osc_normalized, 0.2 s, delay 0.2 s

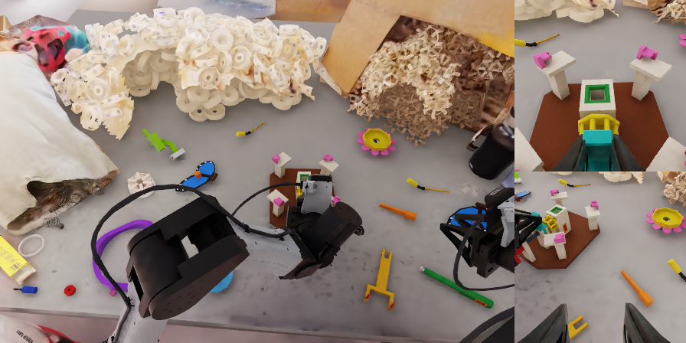R 298 -326 198, 70 58 -41, 64 -77 -1, 37. L 397 -67 95, 94 10 -34, 10 -99 -2, 17. Camera -66 -12 752, 62 8 -78, 13 -99 0

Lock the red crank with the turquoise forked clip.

[0.000, 0.000, 0.000, 0.000, 0.000, 0.000, 0.23, -0.003, 0.002, -0.007, 0.003, 0.005, 0.000, 0.75]
